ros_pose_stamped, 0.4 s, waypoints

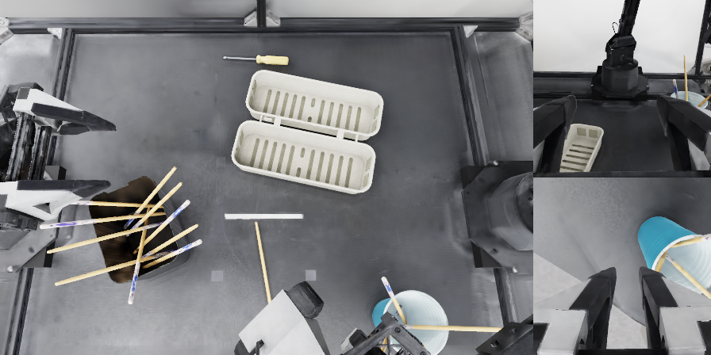R -199 -103 215, 18 -14 -97, 70 -67 23, 15. L 7 167 334, 2 -100 4, -100 -2 2, 57. Camera -123 -4 691, 28 0 -96, 0 -100 0
right_pose: {position: {x: -0.1994, y: -0.1033, z: 0.2155}, orientation: {x: 0.913, y: 0.391, z: 0.057, w: 0.103}}
right_gripper: {position: 0.0154}
left_pose: {position: {x: 0.0067, y: 0.1675, z: 0.3342}, orientation: {x: 0.501, y: -0.479, z: 0.508, w: 0.511}}
left_gripper: {position: 0.0568}

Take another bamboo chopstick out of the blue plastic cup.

right_pose: {position: {x: -0.1859, y: -0.2247, z: 0.2489}, orientation: {x: 0.744, y: 0.642, z: -0.107, w: 0.148}}
right_gripper: {position: 0.0171}
left_pose: {position: {x: 0.0067, y: 0.1675, z: 0.3345}, orientation: {x: 0.500, y: -0.479, z: 0.509, w: 0.512}}
